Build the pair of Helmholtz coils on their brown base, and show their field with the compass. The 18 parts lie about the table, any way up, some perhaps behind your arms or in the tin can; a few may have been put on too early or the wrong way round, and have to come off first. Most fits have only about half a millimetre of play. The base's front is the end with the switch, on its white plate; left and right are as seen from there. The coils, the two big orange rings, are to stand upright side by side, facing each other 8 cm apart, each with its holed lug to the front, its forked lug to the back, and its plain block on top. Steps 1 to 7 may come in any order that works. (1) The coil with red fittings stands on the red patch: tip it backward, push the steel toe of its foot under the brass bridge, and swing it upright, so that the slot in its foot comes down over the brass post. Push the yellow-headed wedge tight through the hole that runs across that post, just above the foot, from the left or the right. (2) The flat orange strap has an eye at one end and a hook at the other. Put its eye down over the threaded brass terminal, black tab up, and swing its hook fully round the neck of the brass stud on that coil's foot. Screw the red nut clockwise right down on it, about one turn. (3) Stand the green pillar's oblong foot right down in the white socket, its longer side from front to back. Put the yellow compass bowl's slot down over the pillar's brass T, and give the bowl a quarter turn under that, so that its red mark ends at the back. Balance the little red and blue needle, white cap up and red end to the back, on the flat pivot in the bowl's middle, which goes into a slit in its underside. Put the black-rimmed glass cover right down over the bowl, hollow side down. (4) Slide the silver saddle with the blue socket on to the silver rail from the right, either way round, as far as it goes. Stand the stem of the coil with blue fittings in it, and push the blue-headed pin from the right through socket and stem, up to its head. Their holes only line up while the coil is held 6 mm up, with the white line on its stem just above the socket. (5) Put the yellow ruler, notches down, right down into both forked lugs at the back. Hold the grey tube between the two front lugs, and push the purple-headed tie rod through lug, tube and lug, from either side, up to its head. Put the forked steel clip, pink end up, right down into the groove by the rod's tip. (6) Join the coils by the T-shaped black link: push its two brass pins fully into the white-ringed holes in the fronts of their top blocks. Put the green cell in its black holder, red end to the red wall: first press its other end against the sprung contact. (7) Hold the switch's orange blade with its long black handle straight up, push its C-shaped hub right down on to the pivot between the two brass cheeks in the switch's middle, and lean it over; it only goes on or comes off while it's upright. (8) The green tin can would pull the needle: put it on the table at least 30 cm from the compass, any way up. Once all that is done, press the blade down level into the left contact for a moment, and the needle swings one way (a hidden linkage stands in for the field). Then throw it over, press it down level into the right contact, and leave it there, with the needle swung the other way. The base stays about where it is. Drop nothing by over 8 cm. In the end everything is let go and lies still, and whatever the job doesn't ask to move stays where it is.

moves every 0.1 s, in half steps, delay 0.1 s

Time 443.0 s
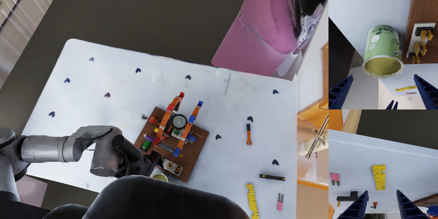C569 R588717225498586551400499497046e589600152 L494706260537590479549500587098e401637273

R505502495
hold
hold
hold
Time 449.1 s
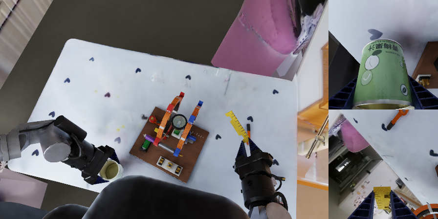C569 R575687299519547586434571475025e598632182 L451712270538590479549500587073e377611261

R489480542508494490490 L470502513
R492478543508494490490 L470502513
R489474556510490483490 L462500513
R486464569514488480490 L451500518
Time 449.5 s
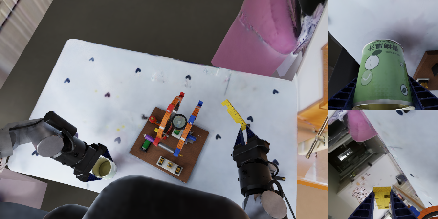C569 R573682309518540590443579477025e598636189 L444712272538590479549500587073e375607260

R489478542507492488490 L468500514
R483480541509492487490 L470504513
R476478553514488480490 L464508513
R477478551512488483490 L464508513
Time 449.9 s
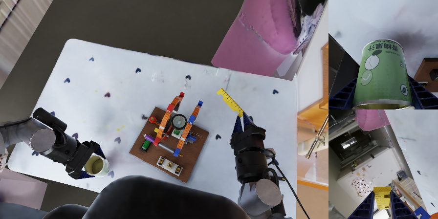C569 R569677319515530594455587480025e596640196 L438713275538590479549500587073e374605258

R469490542511488479490 L469514509
R453494544516484474490 L469520509
R436506532518482473490 L471524509
R434518518518484473490 L475524508
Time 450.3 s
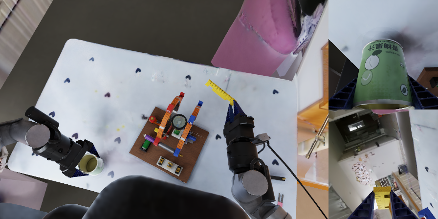C569 R560675328509516598474596487025e592645202 L432716276537590480548500587073e374606257

R456520506508490484490 L485516506
R465522500505492486490e483514508 L491510504
R459516501510490483490 L497508503
R453518501509490486490 L498508500
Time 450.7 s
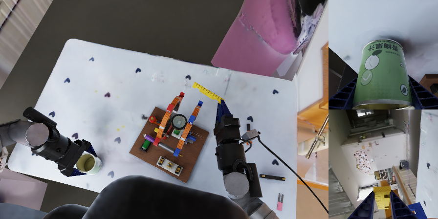C569 R550679328503508600487599493025e586651203 L430719277537590480548500588073e374608257

R469516501505494488490 L498506500
R476510502506494490490 L498506500
R478508503504496493490 L498506500
R480506503505496495490 L498506500
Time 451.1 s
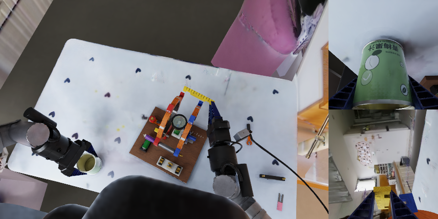C569 R545682328499504600494600496025e583653205 L430720277538590480548500588073e374609257

R484502502505496495490 L496504501
R488504501503498495490 L498504500
R488502501503498495490
R488504501 L498504500
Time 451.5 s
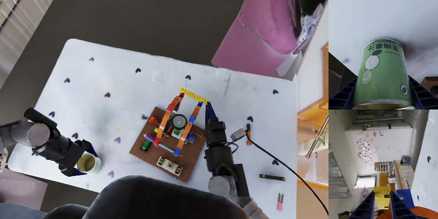C569 R542682328497501600498600499025e581654206 L430720277538590480548500588073e374609257

R488504503503498495490 L498504500
R488502503
R496500501
hold
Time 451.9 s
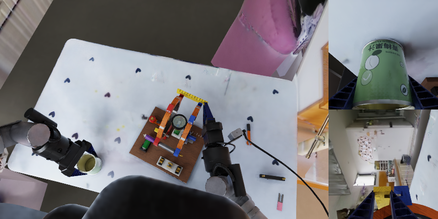C569 R540683328496500600500600500025e581654207 L430721277538590480548500588073e374610257

hold
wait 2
R498502500 L498500500500500500514
R496506501 L500500500500500500514
R496510501 L500500500500500500512
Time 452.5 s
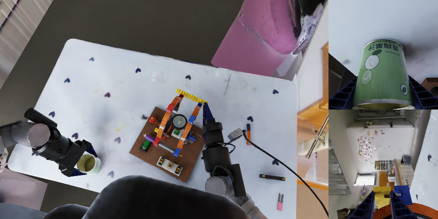C569 R540684328496500600500600500025e580654207 L429721277537591480548500588084e375610257

R496510501
R498512500
R500512500
R500508500
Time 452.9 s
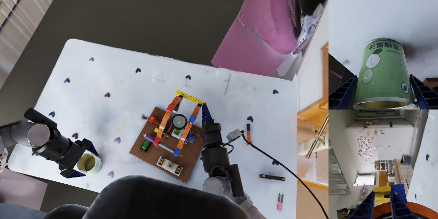C569 R540686328496500600500600500025e580655208 L429721277537591480548500588085e375610257

R500508502
R499510502
R500508500
R500506500
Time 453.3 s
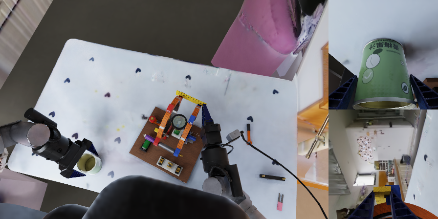C569 R540687328496500600500600500025e579655209 L429721277537591480548500588085e375610257

R500506500
R500508502
R499508502
R500510500
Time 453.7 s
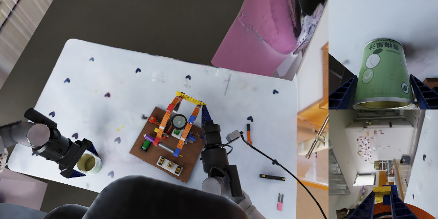C569 R540689328496500600500600500025e579655209 L429721277537591480548500588085e375610257

R500512500
R498514500
R498514499
R498512499500502500490
